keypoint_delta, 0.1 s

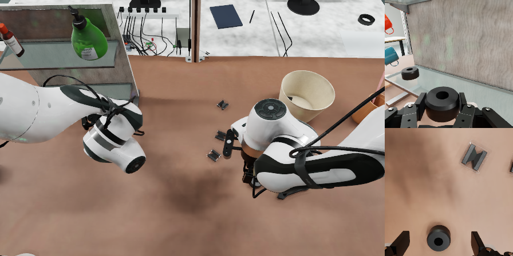R 195 801 329, 3 100 -1, 23 0 97, 88. L -369 732 551, -59 21 78, 80 2 60, 51. Camera 887, 0 85 53, 100 -1 0

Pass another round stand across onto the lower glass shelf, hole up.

R535514486491500506493500496 L463500524446500462515503506
